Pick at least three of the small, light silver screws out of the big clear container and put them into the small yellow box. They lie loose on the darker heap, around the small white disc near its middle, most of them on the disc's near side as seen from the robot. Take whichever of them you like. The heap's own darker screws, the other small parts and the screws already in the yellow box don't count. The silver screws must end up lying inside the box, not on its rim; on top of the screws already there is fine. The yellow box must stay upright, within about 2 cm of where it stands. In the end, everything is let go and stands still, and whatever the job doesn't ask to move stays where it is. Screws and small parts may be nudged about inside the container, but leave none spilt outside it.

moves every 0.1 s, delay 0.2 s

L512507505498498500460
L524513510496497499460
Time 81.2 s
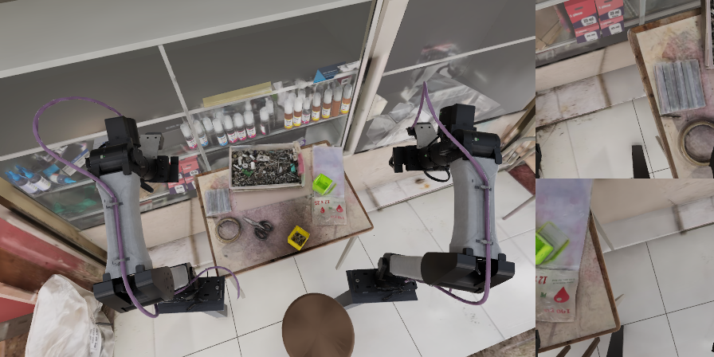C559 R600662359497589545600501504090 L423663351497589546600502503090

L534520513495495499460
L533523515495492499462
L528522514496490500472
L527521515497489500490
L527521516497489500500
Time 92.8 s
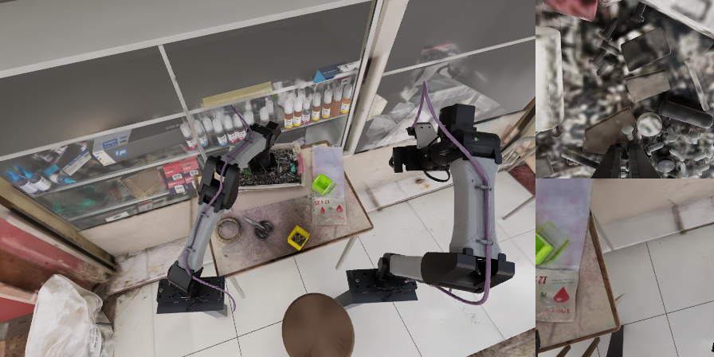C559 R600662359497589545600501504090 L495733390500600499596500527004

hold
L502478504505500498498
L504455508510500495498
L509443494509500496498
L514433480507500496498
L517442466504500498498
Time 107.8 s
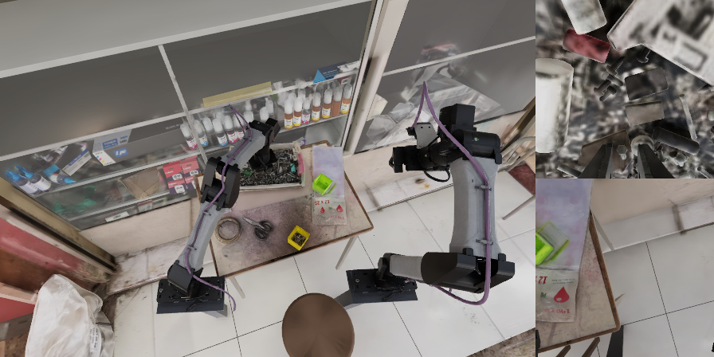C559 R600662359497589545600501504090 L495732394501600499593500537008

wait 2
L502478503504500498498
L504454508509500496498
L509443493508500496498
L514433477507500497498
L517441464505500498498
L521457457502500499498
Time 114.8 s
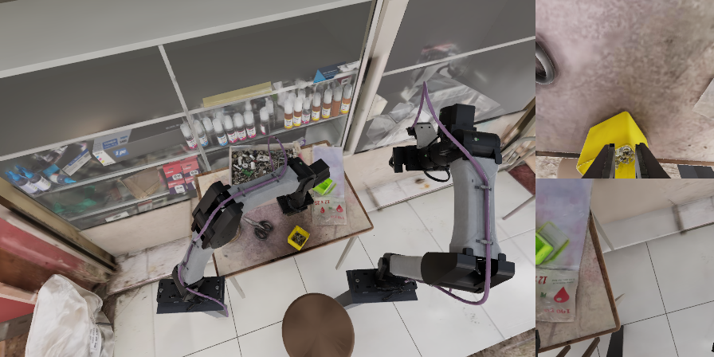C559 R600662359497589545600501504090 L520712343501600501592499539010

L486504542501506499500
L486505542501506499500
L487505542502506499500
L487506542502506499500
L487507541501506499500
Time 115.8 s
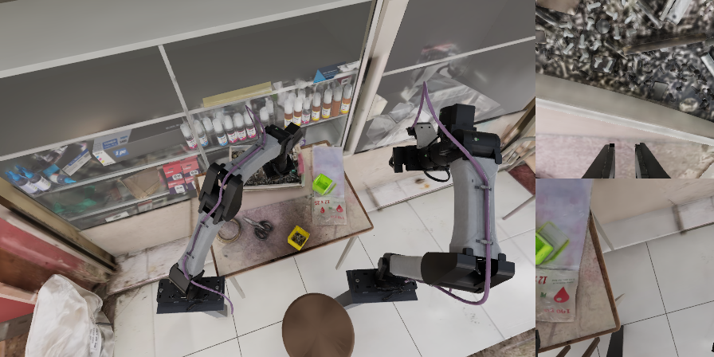C559 R600662359497589545600501504090 L508717379503600505593496535010

L493511521500505500500
L495513517500504500500
L496515521501504499500
L494516517500503499500
L494512515
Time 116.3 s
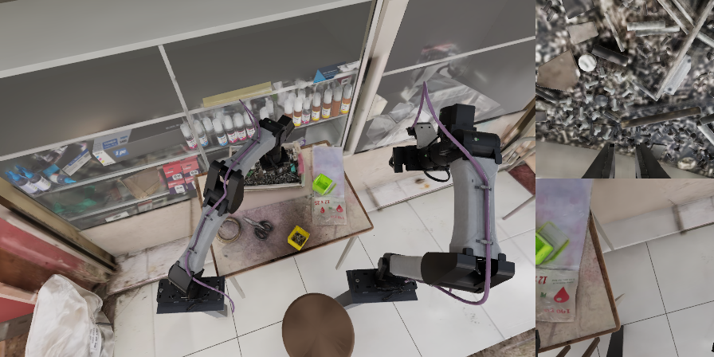C559 R600662359497589545600501504090 L505722390503600506594496533010

L497509512
L500508507501503499500
L502509505500503499500
L502510505
L502512505
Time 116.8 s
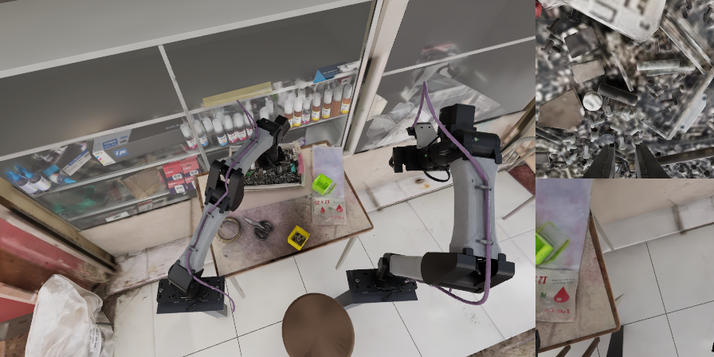C559 R600662359497589545600501504090 L502726393502600505595496532010

L502512505
L502510506
L501510504
L501509503
L501508503
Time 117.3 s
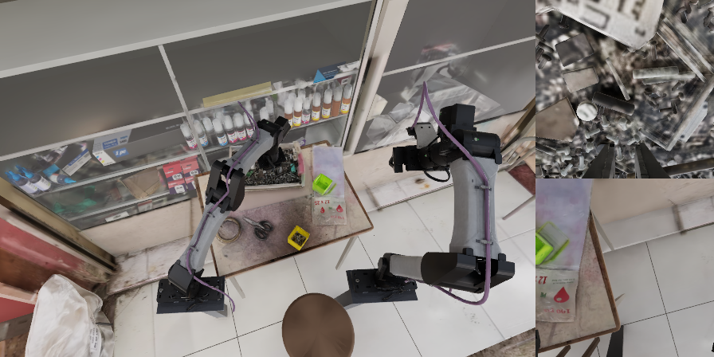C559 R600662359497589545600501504090 L503728394502600505595496531010

L501506504
L501506503
L501506503
L501506504
L501506503
L500506503
L501506503
L500506503
L501505503
L501505503
L501505503
L501505503
L500505503
L500505503
L501505503
L501505503
L501505503
L501505503
L501505503
L501505503
L501505502
L501505502
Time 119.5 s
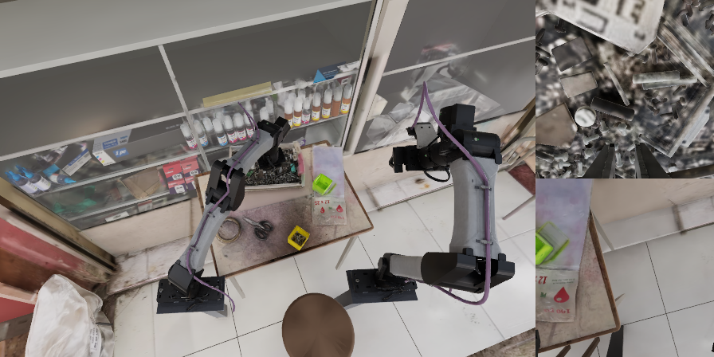C559 R600662359497589545600501504090 L503729394502600505595496531010

L501504502
L501504502
L500504503
L500504504
L500507503
L501509502
L502507501500501499500
L501508500499501499500
L501508500498500499500
L501509500
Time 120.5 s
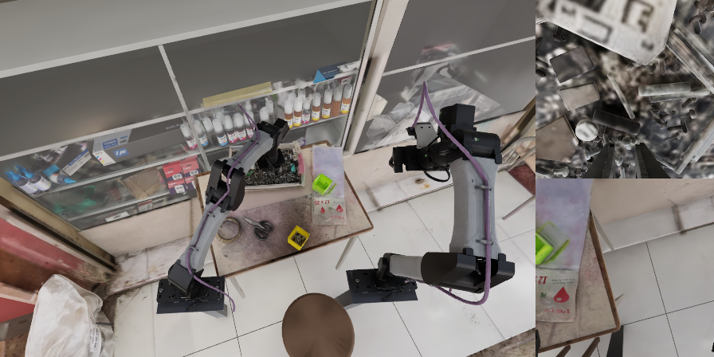C559 R600662359497589545600501504090 L502731395502600505595497531010

L501510499498500500500
L500500500500500500500
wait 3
L501492502502500499500
L502483503503500498500
L502486502503502498500
L503489502502504497500
L503490501502504497500
L503492501502503497500
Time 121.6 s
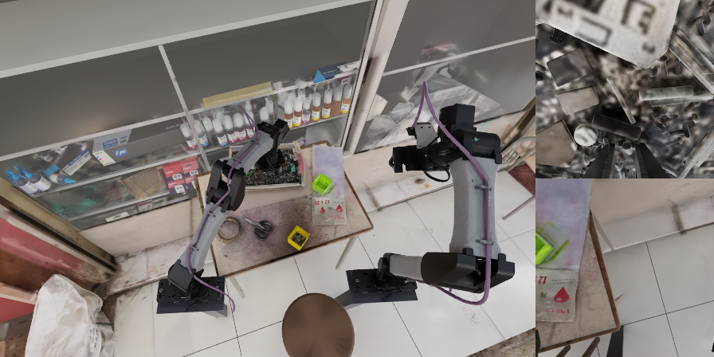C559 R600662359497589545600501504090 L502732395502600504595497530010

L503494501502502497500
L503493501502502497500
L503493501502501498500
L503493501
L503493501
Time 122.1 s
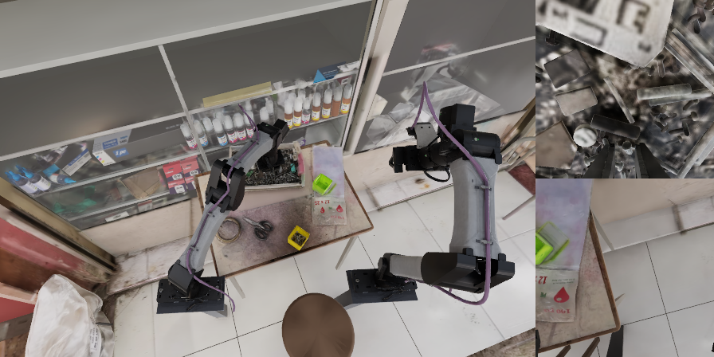C559 R600662359497589545600501504090 L502732395502600505596497528010

L503493501
L503493501
L503494501
L503493501
L503493501
L503493501
L503493501
L503493501
L503494501
L503494501
L503494501
L503494501
L503494501
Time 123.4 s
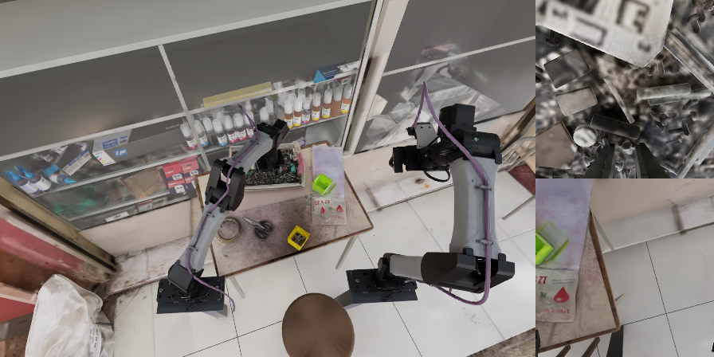C559 R600662359497589545600501504090 L502732395502600505596496528010

L503494501
L503494501
L503494501
L503494501
L503494501
L503494501
L502494500
L501494500
L501495500
L501495501
L501495501
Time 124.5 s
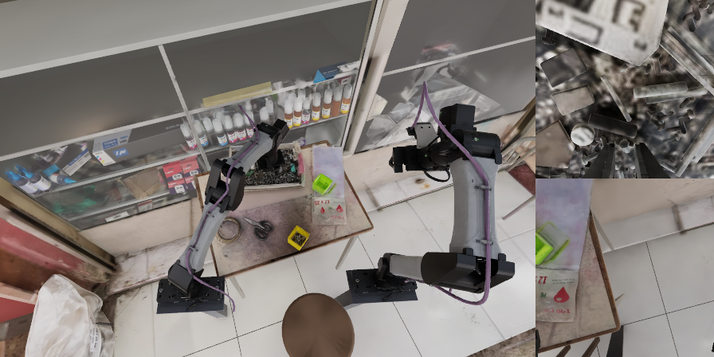C559 R600662359497589545600501504090 L503732395503600505596495528010

L500495501
L500495500
L500495499
L500498498500500500500
L500501498
L500502499499500500500
L500504499
L500505499499500500500
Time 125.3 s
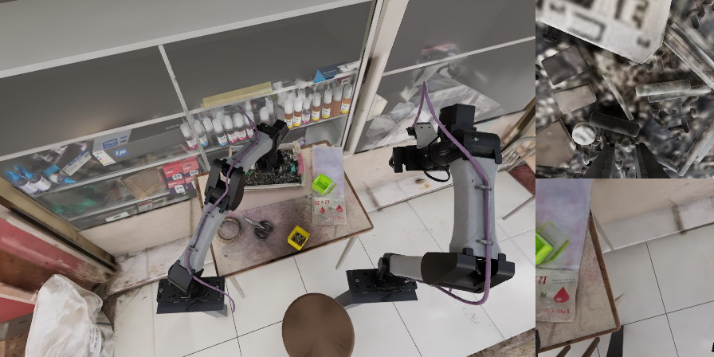C559 R600662359497589545600501504090 L502733394503600505596496528010

L500506499
L499508498498500501500
L498510497497500502500
L498511497497500502500
L498513497497500502500
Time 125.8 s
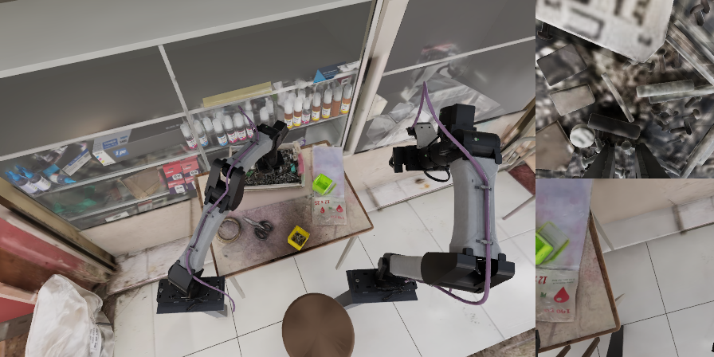C559 R600662359497589545600501504090 L502733394504600505596495527010

L497516496496500502500
L498517496496500503500
L497520495495500503500
L497522494495500503500
L496523494495500503500
L496523494495500503500
L496523494495500503500
L496523494495500503500
L497523494495500503500
L497523494495500503500
L500500500500500500500
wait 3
L500501500500500500491
L500501500500500500491
hold
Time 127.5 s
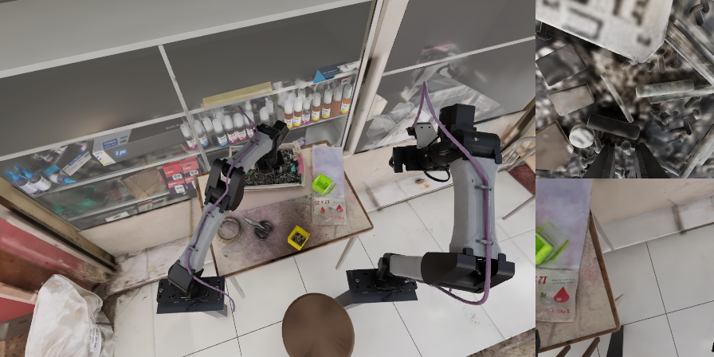C559 R600662359497589545600501504090 L503733394504600504596495527007

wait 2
L502478503504500498497
L505455508509500495497
L508443493507500496497
L511434479506500497497
L512445464502500499497
L513462455
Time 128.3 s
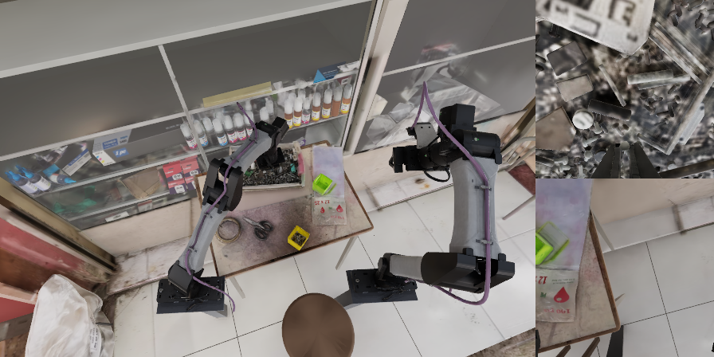C559 R600662359497589545600501504090 L503726394506599509596492527004

L511478456497498502497
L509485458497497502497
L510485461499496502497
L510483461500496501497
L513481463501496501497
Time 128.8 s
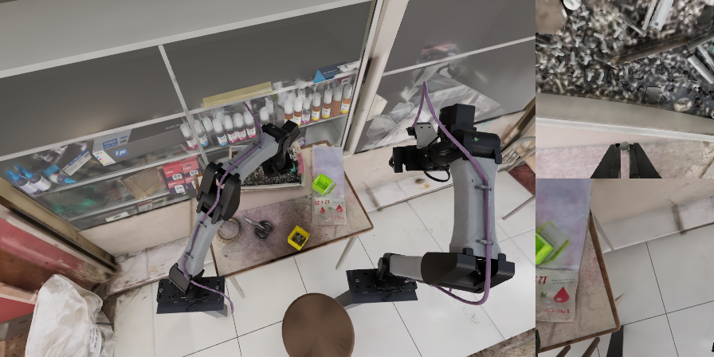C559 R600662359497589545600501504090 L509716377505600505597494524004

L513482464502496500497
L511485465502496501497
L510488463501496501497
L512488464501496501497
L511489466501496501497
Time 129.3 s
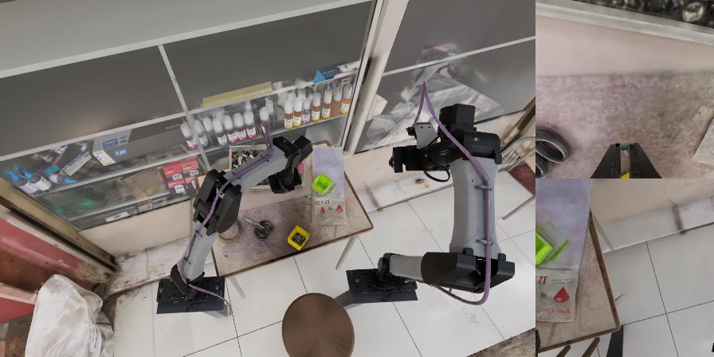C559 R600662359497589545600501504090 L514713360503600502597497524004

L512491464501496501497
L511492463501496501497
L511493464501496501497
L512495464501496501497
L512497463501495500497
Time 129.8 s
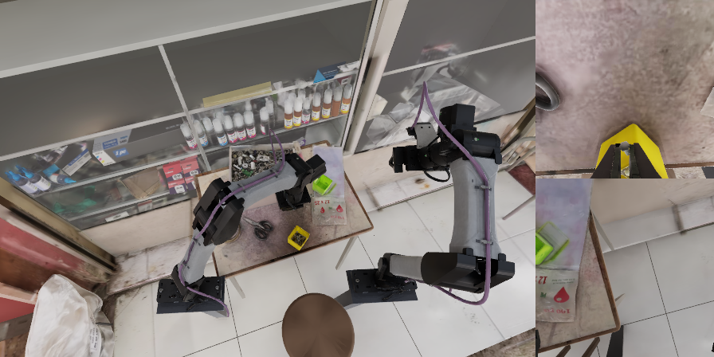C559 R600662359497589545600501504090 L520713343500600499597500523004

L511499464500495500497
L509505469501495500497
L509508477501495499497
L507510482501495499497
L507508487502496498497
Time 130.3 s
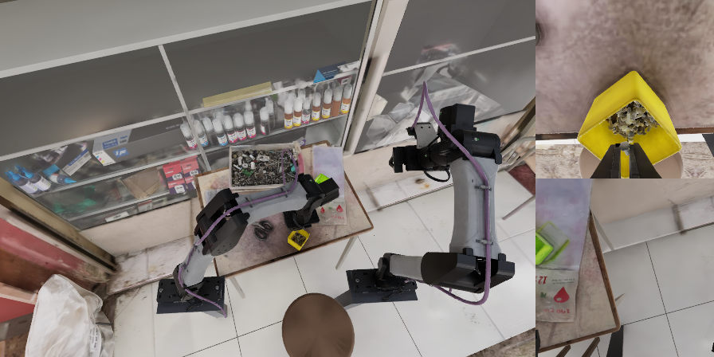C559 R600662359497589545600501504090 L524717328497600498597503524004

L506503492502496498497
L504503497502497498497
L503503502502497498497
L501504503501498499497
L500504504
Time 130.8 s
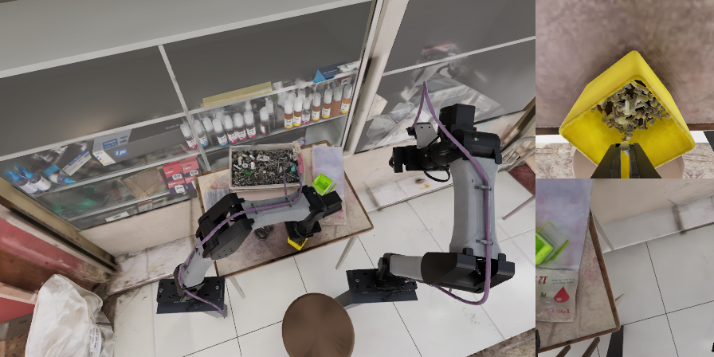C559 R600662359497589545600501504090 L526722323498600498597503525004

L500505503
L499508503
L498509503
L498507503
L497506502
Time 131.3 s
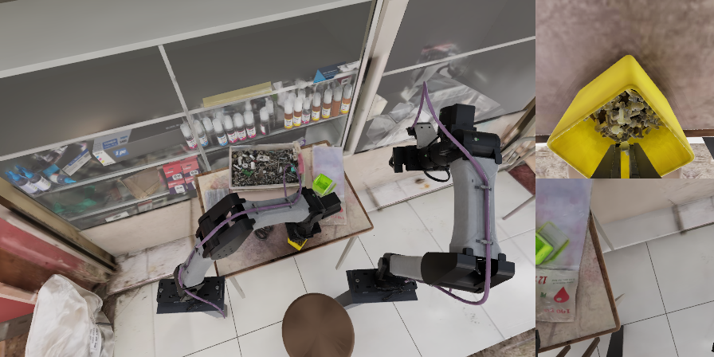C559 R600662359497589545600501504090 L526724323500600499597501526004

L497505502
L496504502
L497503502
L497503502
L496503502
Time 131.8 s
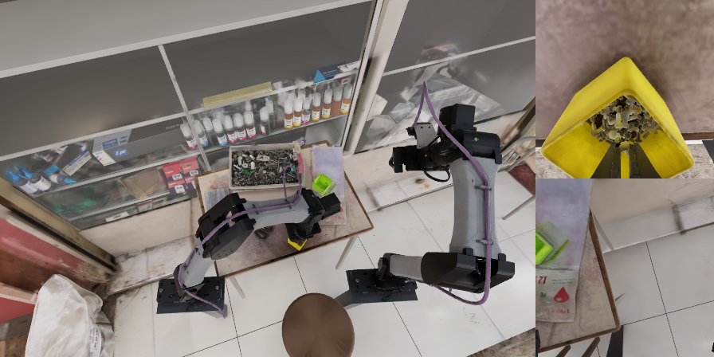C559 R600662359497589545600501504090 L527725323500600499597500526004

L496503502
L496503502
L496503502
L496503502
L497503501
L497503500
L498502500
L498501500
L498501500
hold
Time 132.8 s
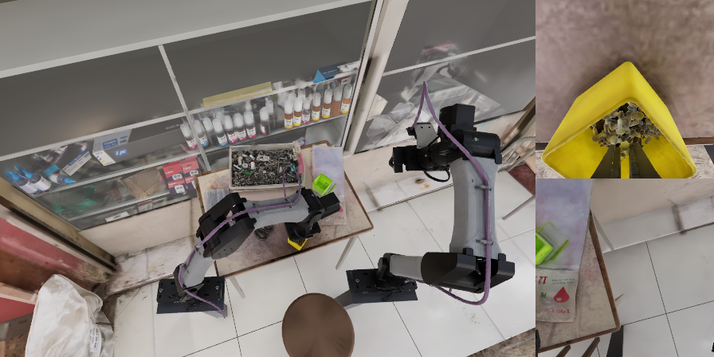C559 R600662359497589545600501504090 L526725324500600499597500526004

L498501500
L498501500
hold
hold
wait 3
L501498501
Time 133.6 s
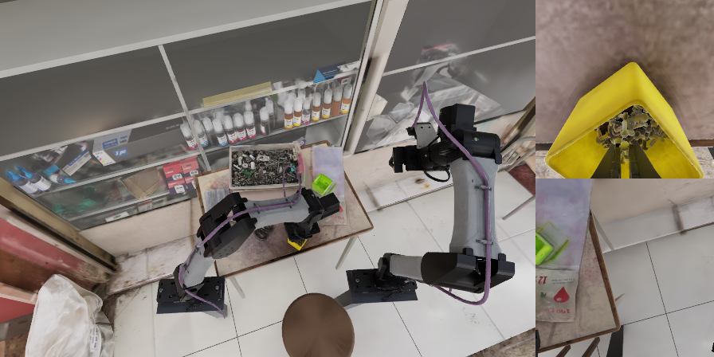C559 R600662359497589545600501504090 L526726324499600498596502526004

L501498501
L501498501
L502498501
L502498501
L502498501501499499514
L502498501501499499510
L502498502501500499507
L502498501
L502498501
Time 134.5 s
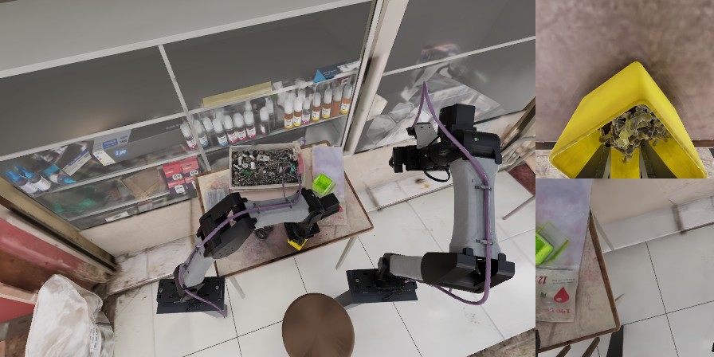C559 R600662359497589545600501504090 L525726323498600498596502527014

L502498502
L502476502
L502452501
L506435489
L506428475
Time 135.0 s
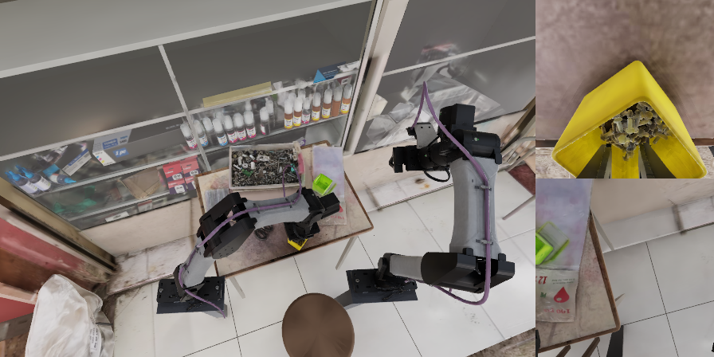C559 R600662359497589545600501504090 L526724324498600498596503527014

L499447475
L494467479
L490484489
L492490496
L496490498
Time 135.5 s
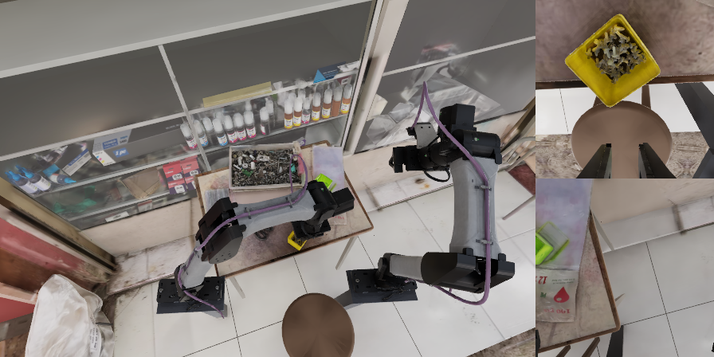C559 R600662359497589545600501504090 L529707318499600499597502526014

L498490499
L499490499
L499490499
L499490499
L499490499501500497500
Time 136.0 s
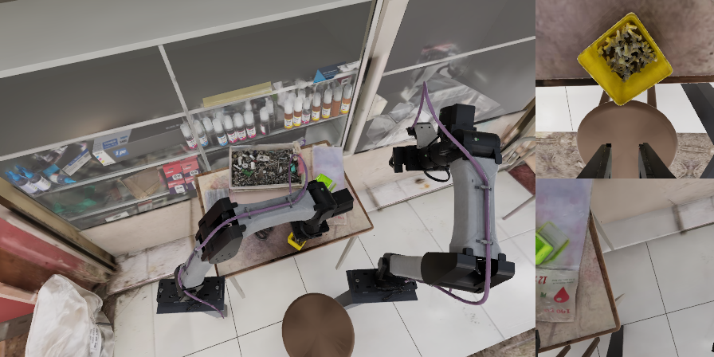C559 R600662359497589545600501504090 L528706318497600498596504526014

L499490500501500497500
L499490499
L500490499
L499490499
L499490499
L500490499
L500490499
L500490499
L500490499
L499490499
L500491499
L500493499
L499496499
L499497499
L499497499
L499497499
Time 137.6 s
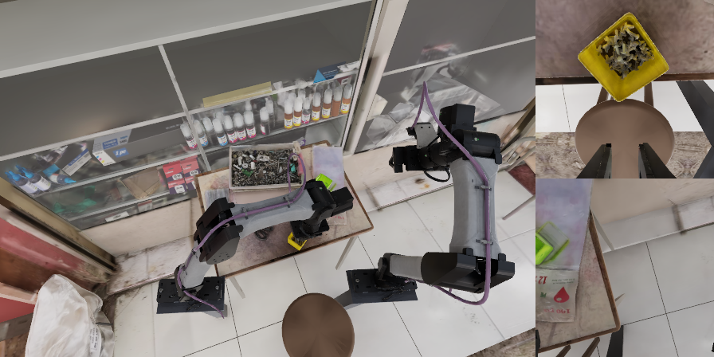C559 R600662359497589545600501504090 L528705318498600498596502527014

L499498499
L499497499
L499498499
L499498499
hold
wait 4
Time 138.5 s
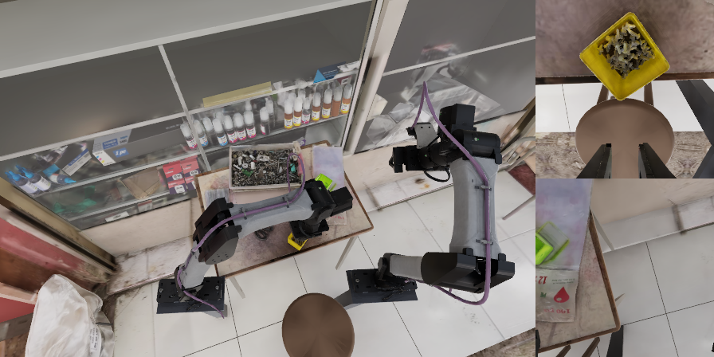C559 R600662359497589545600501504090 L528704318499600499596502527014

done
